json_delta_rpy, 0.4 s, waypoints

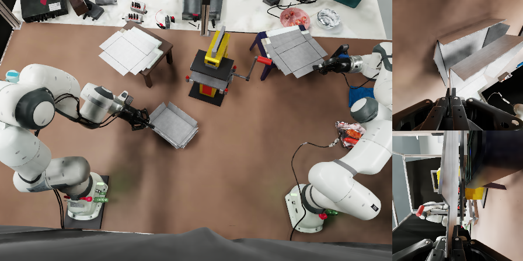R 639 -572 183, -17 99 0, 0 0 -100, 3. L 304 239 96, -24 -81 -54, 73 -52 45, 3. Camera -145 14 1286, 35 0 -94, 5 -100 2

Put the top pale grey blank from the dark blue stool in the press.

{"right": {"position": {"x": -73.3, "y": 27.3, "z": 21.6}, "rotation": {"roll": 1.9, "pitch": -1.4, "yaw": -1.1}, "grip": 0.00}, "left": {"position": {"x": 3.2, "y": -0.9, "z": -37.0}, "rotation": {"roll": -0.2, "pitch": -0.9, "yaw": -0.3}, "grip": 0.00}}
